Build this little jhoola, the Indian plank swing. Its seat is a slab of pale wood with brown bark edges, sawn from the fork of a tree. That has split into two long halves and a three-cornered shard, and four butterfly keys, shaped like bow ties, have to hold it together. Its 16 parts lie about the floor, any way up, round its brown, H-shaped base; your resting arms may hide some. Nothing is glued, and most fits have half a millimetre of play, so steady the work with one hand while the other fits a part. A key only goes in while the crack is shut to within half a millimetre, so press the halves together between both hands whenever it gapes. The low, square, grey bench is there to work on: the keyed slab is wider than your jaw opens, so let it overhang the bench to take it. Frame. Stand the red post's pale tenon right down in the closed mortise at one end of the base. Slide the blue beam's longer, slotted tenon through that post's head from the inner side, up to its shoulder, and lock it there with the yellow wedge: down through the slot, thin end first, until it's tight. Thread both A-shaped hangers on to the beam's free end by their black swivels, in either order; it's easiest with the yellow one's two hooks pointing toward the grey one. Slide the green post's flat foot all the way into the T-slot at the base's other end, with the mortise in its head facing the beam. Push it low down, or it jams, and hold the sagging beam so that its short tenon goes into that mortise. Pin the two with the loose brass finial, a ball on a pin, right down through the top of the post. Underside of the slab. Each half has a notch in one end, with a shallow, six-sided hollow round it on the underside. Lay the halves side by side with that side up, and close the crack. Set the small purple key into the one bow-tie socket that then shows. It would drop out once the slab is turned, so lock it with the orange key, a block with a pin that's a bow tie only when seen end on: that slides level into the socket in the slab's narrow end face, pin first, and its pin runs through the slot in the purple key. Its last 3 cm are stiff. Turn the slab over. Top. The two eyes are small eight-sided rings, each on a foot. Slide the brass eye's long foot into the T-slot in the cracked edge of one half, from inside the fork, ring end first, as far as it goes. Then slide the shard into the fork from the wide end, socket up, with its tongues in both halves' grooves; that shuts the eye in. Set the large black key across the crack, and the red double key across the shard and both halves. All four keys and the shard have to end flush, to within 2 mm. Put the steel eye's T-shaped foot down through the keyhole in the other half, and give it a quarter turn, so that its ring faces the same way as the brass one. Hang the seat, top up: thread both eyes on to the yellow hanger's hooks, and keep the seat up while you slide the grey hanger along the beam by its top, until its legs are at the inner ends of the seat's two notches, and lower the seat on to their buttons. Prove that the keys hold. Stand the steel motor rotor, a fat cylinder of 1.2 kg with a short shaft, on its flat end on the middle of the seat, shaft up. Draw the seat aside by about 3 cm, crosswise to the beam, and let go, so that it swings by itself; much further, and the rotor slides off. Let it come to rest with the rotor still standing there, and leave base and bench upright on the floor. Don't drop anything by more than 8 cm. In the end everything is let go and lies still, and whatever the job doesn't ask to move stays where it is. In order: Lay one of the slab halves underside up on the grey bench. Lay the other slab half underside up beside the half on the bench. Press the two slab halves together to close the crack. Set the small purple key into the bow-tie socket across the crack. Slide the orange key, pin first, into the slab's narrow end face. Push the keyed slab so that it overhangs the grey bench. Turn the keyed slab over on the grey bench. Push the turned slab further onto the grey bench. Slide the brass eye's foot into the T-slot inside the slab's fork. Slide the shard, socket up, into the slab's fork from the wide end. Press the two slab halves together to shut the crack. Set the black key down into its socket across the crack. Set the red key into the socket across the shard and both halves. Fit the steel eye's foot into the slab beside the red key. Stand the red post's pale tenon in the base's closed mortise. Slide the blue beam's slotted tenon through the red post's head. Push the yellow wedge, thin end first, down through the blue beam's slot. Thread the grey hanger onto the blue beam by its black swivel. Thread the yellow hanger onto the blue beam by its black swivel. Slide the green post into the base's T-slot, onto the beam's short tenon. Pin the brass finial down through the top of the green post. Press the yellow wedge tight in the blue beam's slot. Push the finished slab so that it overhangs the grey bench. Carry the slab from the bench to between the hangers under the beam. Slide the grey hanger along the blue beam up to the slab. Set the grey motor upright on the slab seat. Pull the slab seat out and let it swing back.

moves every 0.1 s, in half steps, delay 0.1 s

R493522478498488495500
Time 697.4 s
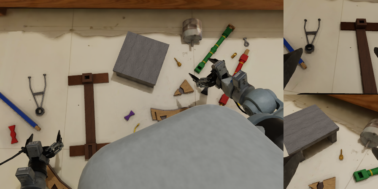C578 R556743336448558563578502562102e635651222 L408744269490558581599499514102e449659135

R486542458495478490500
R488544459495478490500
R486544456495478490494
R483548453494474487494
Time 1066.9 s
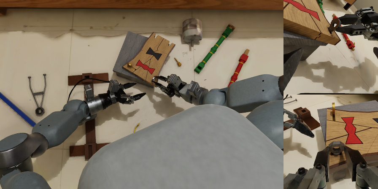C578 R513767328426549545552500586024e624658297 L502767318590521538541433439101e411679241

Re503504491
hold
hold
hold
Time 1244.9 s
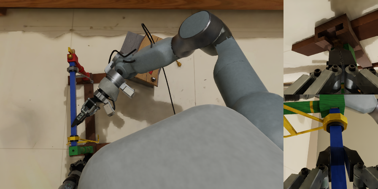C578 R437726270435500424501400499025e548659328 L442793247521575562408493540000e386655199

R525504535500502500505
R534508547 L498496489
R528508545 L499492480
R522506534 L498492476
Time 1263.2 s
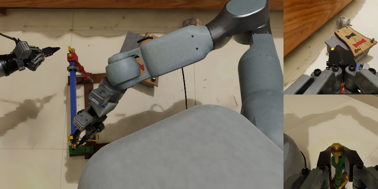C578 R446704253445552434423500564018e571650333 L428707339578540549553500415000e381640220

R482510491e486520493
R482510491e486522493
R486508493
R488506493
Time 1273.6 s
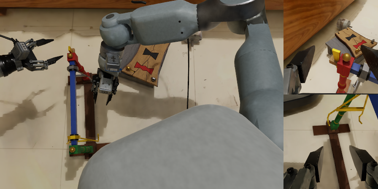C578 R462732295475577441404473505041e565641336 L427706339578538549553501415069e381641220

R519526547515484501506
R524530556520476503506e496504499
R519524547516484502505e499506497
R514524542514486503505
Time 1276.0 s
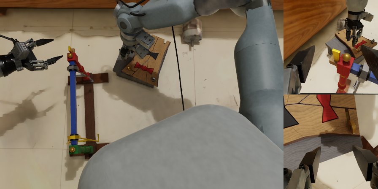C578 R486760353490599496443491418050e559626339 L427706339578538549553501415069e381641220

R520528533512490502500e478482501
R516534532512488502500e468482501
R522532534511486498500
R515524529509490499500
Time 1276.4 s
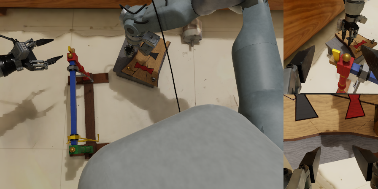C578 R489766360488599504451498413050e556624339 L427706339578538549553501415069e381641220

R505524515504496501500
R501526503
R500524500e474504497
R500520500e471500498
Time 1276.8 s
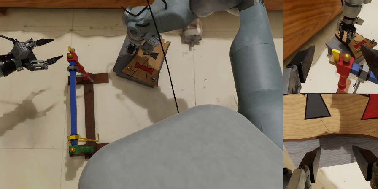C578 R490770363488599506453500412050e555626339 L427706339578538549553501415069e381641220

R501516503
R502516507
R499518502
R501516498
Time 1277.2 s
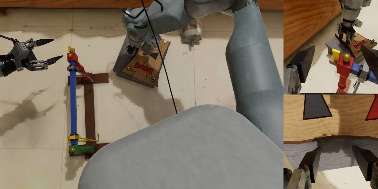C578 R490773363488599506453500412050e551627339 L427706339578538549553501415069e381641220

R500508500
R500504500
R499504497
R499504497
hold
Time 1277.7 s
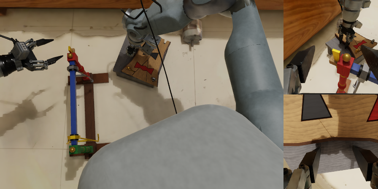C578 R490774363488599506453500412050e551628338 L427706339578538549553501415069e381641220

hold
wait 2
R513500494502498501500
R526500488
R535500485
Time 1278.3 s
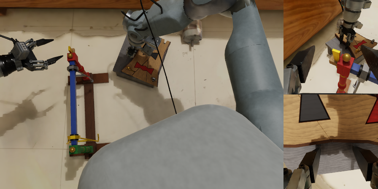C578 R490774362487599507454500411050e551628339 L427706339578538549553501415069e381641220

R536500488
R540500485
R542502484
R541502481
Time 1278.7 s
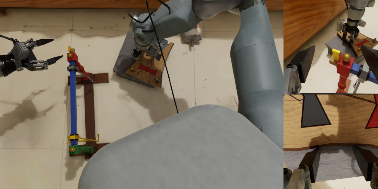C578 R496774360486599507454500411050e556626339 L427706339578538549553501415069e381641220

R540502483
R522492491e506482502
R504480500e493478502
R499446502497504503500
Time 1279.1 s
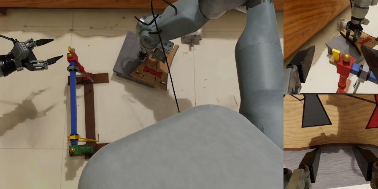C578 R501774358487599507454500411050e560623339 L427706339578538549553501415069e381641220

R503420499492508510500
R511406498487516519500
R515404493484520526500
R520404492483522528500
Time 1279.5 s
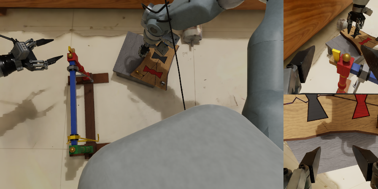C578 R503759357479598501448490415050e570613339 L427706339578538549553501415069e381641220

R519406490483522530500
R519412490481522529500
R523420489481522527500
R528434489483522528500
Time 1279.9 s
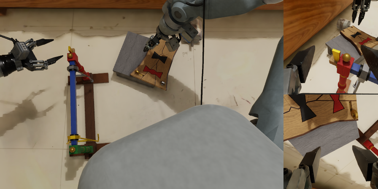C578 R507741355459591493440468427050e592606333 L427706339578538549553501415069e381641220

R530444488481524527500
R535458485481524527500
R535466485481522527500
R540480483481522527500
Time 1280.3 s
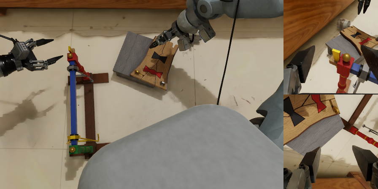C578 R513731352441580490438447442050e610607324 L427706339578538549553501415069e381641220

R544490486483522528500e566532450
R548506486481524527500e555538454
R546514485481524527500
R542526486481524527500
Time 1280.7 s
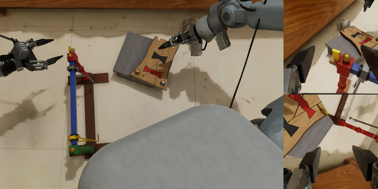C578 R521729348424564491444428459050e621613315 L427706339578538549553501415069e381641220

R543538488480524525500
R544558486480522525500
R541572488481522523500
R528556489487512512500
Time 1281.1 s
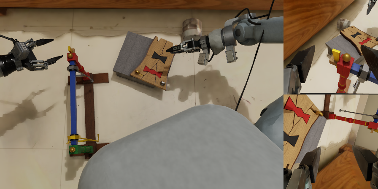C578 R528736346411546497456413478050e621621315 L427706339578538549553501415069e381641220

R522554493490510509500
R514558503489514517500
R520574492487514517500
R524580492488514515500e468598494
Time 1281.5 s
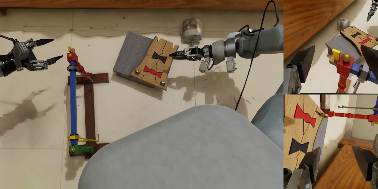C578 R531747345406535502465407489050e614634319 L427706339578538549553501415069e381641220

R523576496488514515500e470602483
R520572497489514513500
R516550497493510508500
R513540499493508506500
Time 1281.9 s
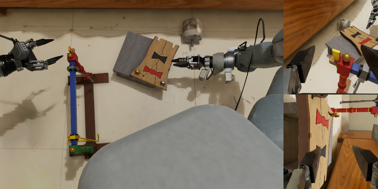C578 R534760343404525507475403500050e608653317 L427706339578538549553501415069e381641220

R511534504495508509500
R509534499495506507500e488556468
R509530499496506505500e497546467
R511520506496508505500
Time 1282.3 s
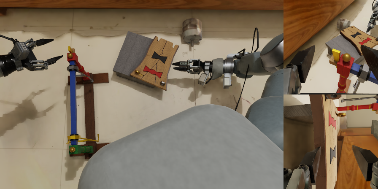C578 R535766343403520511480402504050e604663312 L427706339578538549553501415069e381641220

R504518501496506505500
R505516504
R505516504499504504500
R505514504499504504500
